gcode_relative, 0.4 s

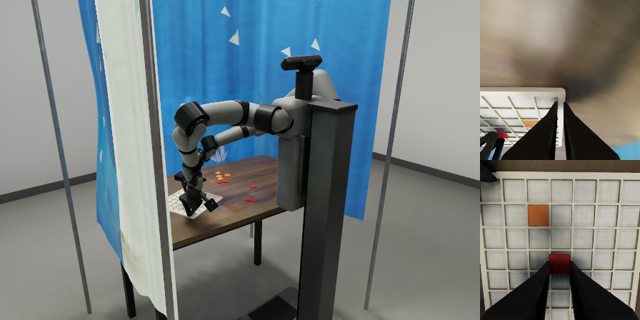R 391 237 26, -12 31 -94, 94 35 0, 24. L 275 313 17, 24 8 -97, -35 94 0, 7. Camera -852 983 719, 72 -60 -34, -64 -77 0

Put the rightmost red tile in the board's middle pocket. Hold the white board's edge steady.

T1 G91 G1 X2.0 Y-0.5 Z-2.9 A0.0 B0.0 C0.0 S18.1
T2 G91 G1 X0.0 Y0.0 Z0.0 A0.0 B0.0 C0.0 S2.2
